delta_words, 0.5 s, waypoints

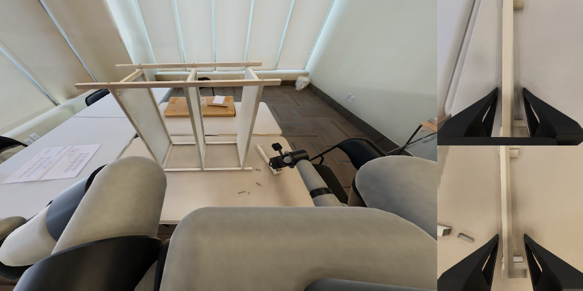R 344 634 462, -13 87 47, 97 1 25, 46. L -603 666 258, -9 86 50, 98 -1 20, 45. Base. Camera 678, 0 71 70, 100 0 0

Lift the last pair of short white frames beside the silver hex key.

R left 1 down 18 near 3 tipaway 0 close 3 L right 2 up 12 away 7 tipaway 1 tipright 1 open 1 B500500500
